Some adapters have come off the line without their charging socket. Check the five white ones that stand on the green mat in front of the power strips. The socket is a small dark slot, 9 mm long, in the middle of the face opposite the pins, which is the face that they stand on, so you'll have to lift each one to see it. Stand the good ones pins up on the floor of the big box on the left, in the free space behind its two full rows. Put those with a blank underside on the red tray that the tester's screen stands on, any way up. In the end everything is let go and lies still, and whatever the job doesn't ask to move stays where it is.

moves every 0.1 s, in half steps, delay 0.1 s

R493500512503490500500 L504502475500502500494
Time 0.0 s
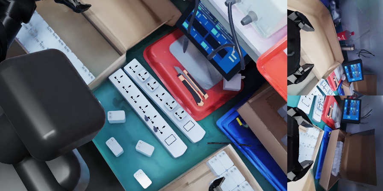C574 R570763258553558562577498436107e462723196 L459764414578559519522502403107e386726324

R487500527504480501500 L509504449499502502494
R484502531504478501500e531484456 L512508431498504503489e461482465
R486500532504478498500e536482452 L513508427499504502492e450476470
R482504527501476498500 L510510422499506504488
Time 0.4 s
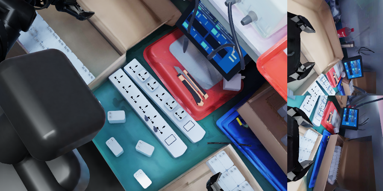C574 R567762263545555570584500446107e466721192 L461764405578559518522502402098e382724319

R480504530504476501500 L512510421498506503492
R484502531504476501500 L513508424498504503488e461474472
R486500532503476500500e536494482 L513508424498504503492e453468479
R487498533504476498500e537494485 L511510420498506506489
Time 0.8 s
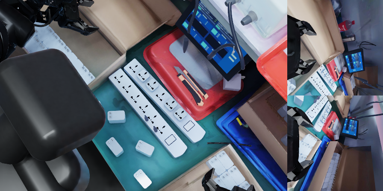C574 R563763269532553579592501461107e471720187 L464765391578561516519502402085e375720312

R486498532506476499500 L512510421498506503492
R486500532504478501500 L512508421499506502488e462470484
R486500532506476499500 L511508423499504502492e456464494
R487498533506476499500 L511508420498506503489
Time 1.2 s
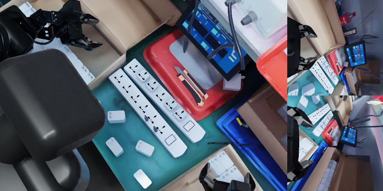C574 R560762276518550585597502478107e478719186 L466767377577562514517502401072e369715307

R488500531503478500500 L512508421498506503492
R487496533506476499500 L514506423498504503488e470472500
R486496535506476499500 L512506421498504503492e466470512
R487498533506478499500 L509508419498508503492
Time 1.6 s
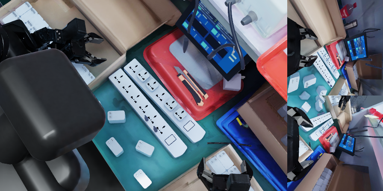C574 R557762282503547588600503495107e485719187 L469768362576564512514502401060e363710305

R487496533506476499500 L511508420498506503500
R488498531506476499500 L514506423498504503500e481482508
R489498534504478498500 L515506421496504502500e481484518
R487498533506478499500 L512508421498508503500
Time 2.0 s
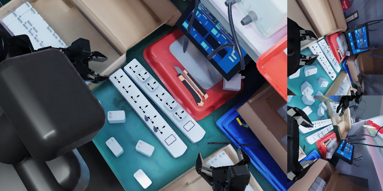C574 R553762288488543589599502512107e492720190 L472769348575565510512502401054e360706306

R487496533506476499500 L512510421498506503500
R488498531506478499500 L514512423
R489496534507478498500 L512514421496504502500e497498508
R488498531504478498500 L510518427496506502500e498502516
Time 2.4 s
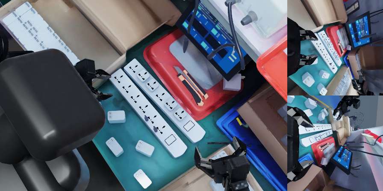C574 R550762294475540588596501526107e497721194 L474770335574566508509502400054e358705305

R491496528503482500500 L509518442499506502500
R495496524503486500500 L510516454
R496498515503492500500 L508508473
R500498507 L506508479497502500500e502506517
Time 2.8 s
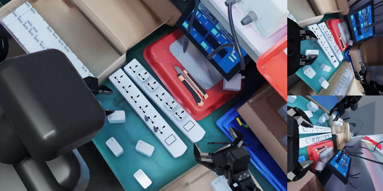C574 R548762299464538585592500539107e503722199 L476774323574568505507500400054e359705307

L506508482e501508521
L506510479
L505508481
L504506485
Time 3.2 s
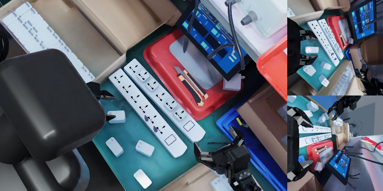C574 R548761299463538585592500540107e503722200 L477776319573568504506499400054e359706309

L504504488500502500500
L504504488e502506514
L503504490e501506516
L501506488
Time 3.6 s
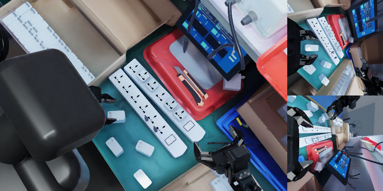C574 R548761299463538585592500540107e503722200 L477777317573568504506499400054e359707309

L502504491
L501500496
L503500500
hold
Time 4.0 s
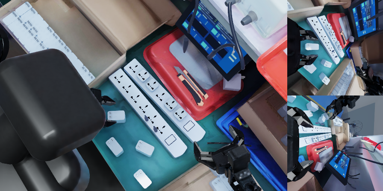C574 R548761299463538585592500540107e503722200 L477777315573568503505499400054e360707310

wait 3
L508526503
L512554507
L518566506
L525562507502498501500
L526548502
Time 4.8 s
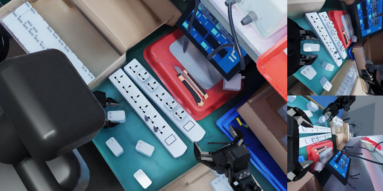C574 R548761299463538585592500540107e503722200 L480788317573568504505500400054e364711310

L522534501e527524521
L512516501500500500465e513514523
L506506502500502500465
L501500498500500500476
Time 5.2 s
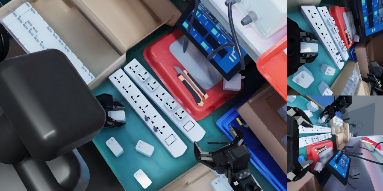C574 R548761299463538585592500540107e503722200 L484793317573568505506500400037e368716312

L498502499499500502489
L498502499499500502489
L498502499500500500489
L498468499
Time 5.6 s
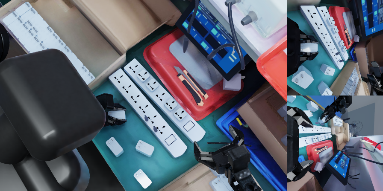C574 R548761299463538585592500540107e503722200 L484793317573568505506500400031e368715313

L498432499
L504418501493506487490
L506426502485510473490
L503436510486510472490
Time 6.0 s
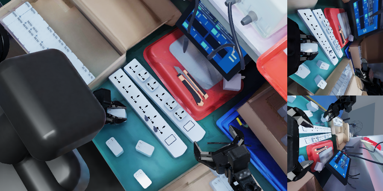C574 R548761299463538585592500540107e503722200 L485781316578563499503495400031e365713314

L506438509486510472490
L511438511485510471490
L515442514485508471490
L518442516485508471490
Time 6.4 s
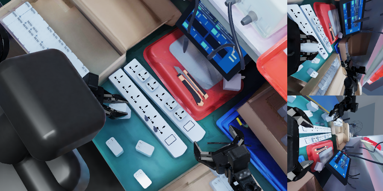C574 R548761299463538585592500540107e503722200 L487767317589544486493483402031e360709319

L521442516486510472490
L525442519487510470490
L528440519486510469490
L527442518486508469490
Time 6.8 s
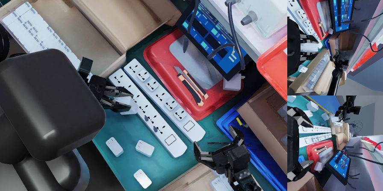C574 R548761299463538585592500540107e503722200 L492755318594521475481474405031e361710322

L528440516486508469490
L528440516485510471490
L529438517486510469490
L520462513492504481490e525520494
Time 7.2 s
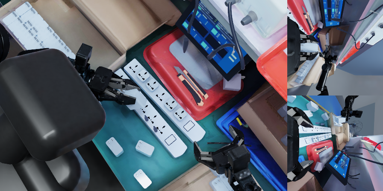C574 R548761299463538585592500540107e503722200 L497743321594497466467468411031e366714323

L510490507e510508490
L502498504
hold
hold
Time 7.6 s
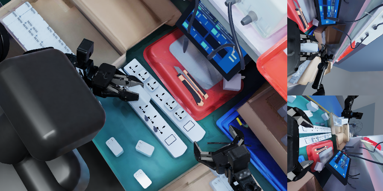C574 R548761299463538585592500540107e503722200 L499740322594491466465468412031e368716324

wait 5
L488512516511506506490
L476524532519514512490
L468530548522516514490
L467530550523518515490
L467532550525518517490
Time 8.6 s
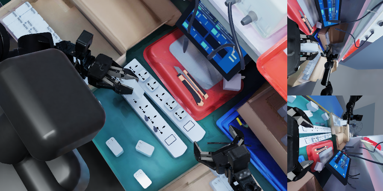C574 R548761299463538585592500540107e503722200 L494744328590503456458476412031e366713332

L465532552525518517490
L465532552523518515490
L467534553523516515490e499478547
L467534553525516517490
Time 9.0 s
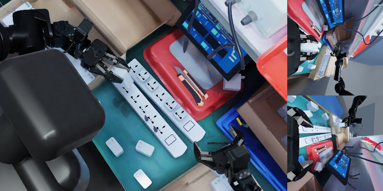C574 R548761299463538585592500540107e503722200 L486751338582521447449485415031e365707345

L465534552525518517490
L465534552525518517490
L467534553522518517490
L468534551523518515490
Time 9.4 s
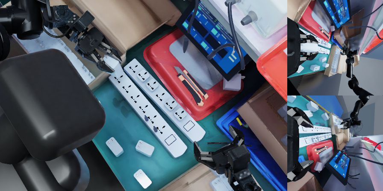C574 R548761299463538585592500540107e503722200 L479758348571540442439493421031e365702354

L468538551525516517490
L472544544523518515490
L474550538522518517490
L481558528521516516490
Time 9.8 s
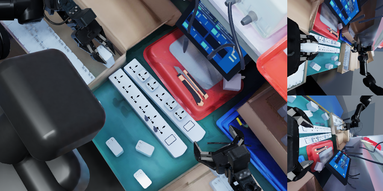C574 R548761299463538585592500540107e503722200 L473766357557558442430498429031e368699362

L486562522520516513490e526516509
L491564511510508507490e525530494
L498562506
L496560502
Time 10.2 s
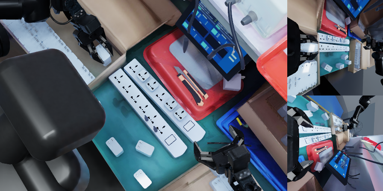C574 R548761299463538585592500540107e503722200 L470777361548568445424500435031e372701364

L498552503
L499538502
L499528502
L500514500500500500514
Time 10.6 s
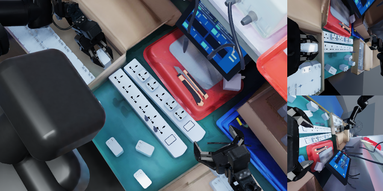C574 R548761299463538585592500540107e503722200 L470788362548568445425500434031e376707361

L498506499500500500512
L498502499500502500510
hold
hold
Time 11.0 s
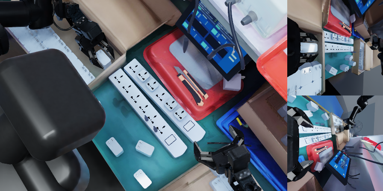C574 R548761299463538585592500540107e503722200 L470789362548568444424500435041e377707361

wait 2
L498470499
L501438498
L507422490
L510424480
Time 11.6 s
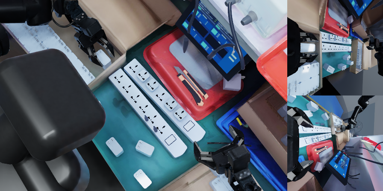C574 R548761299463538585592500540107e503722200 L470781361548568444424500435042e374704363

L514434475
L514444475e485488496
L509468484e490498493
L504488495
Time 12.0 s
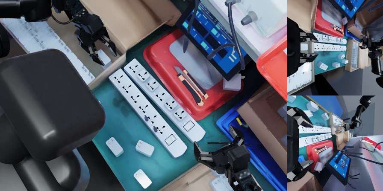C574 R548761299463538585592500540107e503722200 L473769357548568444424500435042e371699364

hold
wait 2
L490506477509510504500
L482510454517522508500
L481510435520530507506
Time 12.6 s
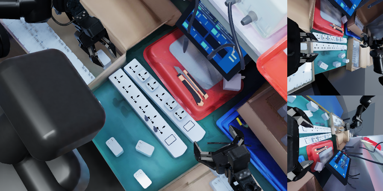C574 R548761299463538585592500540107e503722200 L472769354544572445421502439042e370699365

L480510434521532509506
L481510433521532509508
L483512434520532507505
L483516434520532507505
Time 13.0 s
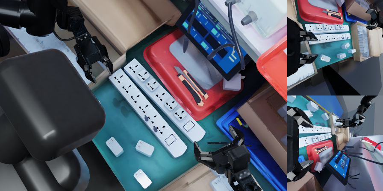C574 R548761299463538585592500540107e503722200 L468772342527582450409504458049e372697367

L483518437520532507500
L493508457509520504500
L495510464508516503500
L492518468515520504500
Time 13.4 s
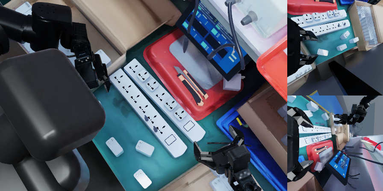C574 R548761299463538585592500540107e503722200 L464776332514589457403503476052e376701367

L492516458512520504500
L497508475506510502500
L497506480503508502500
L497510485506510502500
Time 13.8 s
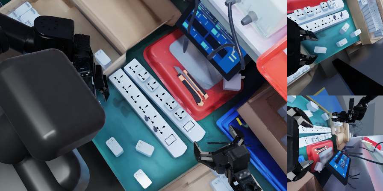C574 R548761299463538585592500540107e503722200 L463778326507592463401502487052e378705365

L497510480506510502500
L497508485506508502500
L498506486503506502500
L499506489503506502500
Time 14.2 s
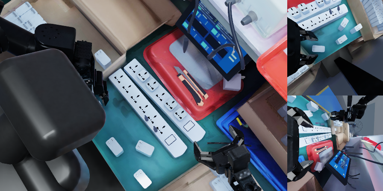C574 R548761299463538585592500540107e503722200 L462780323503594466400501493052e380707364

L499506492504506501500
L497506490503506500500
L497506490502504501500
L499504494
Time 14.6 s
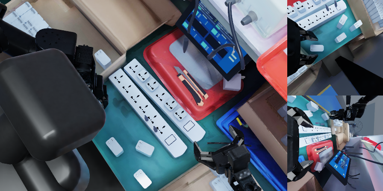C574 R548761299463538585592500540107e503722200 L461781322501595468400500497052e381709363

hold
hold
hold
L499524494
L498548486
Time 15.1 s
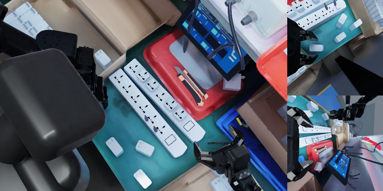C574 R548761299463538585592500540107e503722200 L461782321501595469400500497052e382709363

L496554482
L496552482
L500542487
L500532490
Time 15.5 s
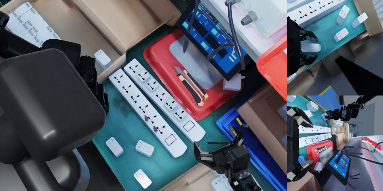C574 R548761299463538585592500540107e503722200 L461793318501595469400500497052e383713359

L501516496500500500467
L500504497500500500467
L501500498501500498477
L500500500500500500490
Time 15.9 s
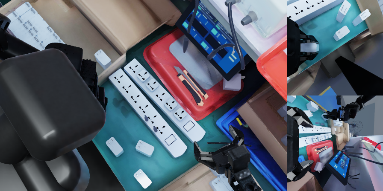C574 R548761299463538585592500540107e503722200 L461796317501595469400500497030e384714358

L501500498500500500490
L501500498500500500489
L500464500
L500430500
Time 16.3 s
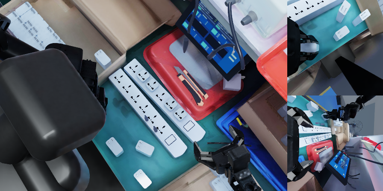C574 R548761299463538585592500540107e503722200 L461795317500595469400499497031e383713358

L507420500489494489490
L510428500477486480490
L516436509476484482490
L523438510476486482490
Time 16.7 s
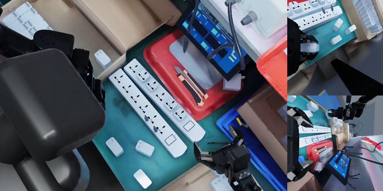C574 R548761299463538585592500540107e503722200 L463780316511590459401507490031e378707362

L535442514476484479490
L539448515476484479490
L543454516477484480490
L547458518476484482490
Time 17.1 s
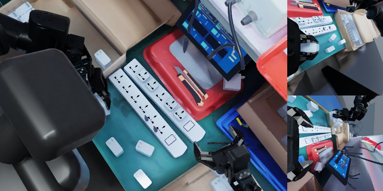C574 R548761299463538585592500540107e503722200 L471768318529578445405519477031e374701365

L548458516476484482490
L549458518477484480490e494516478
L549458515475484481490e495522474
L552458515475482481490
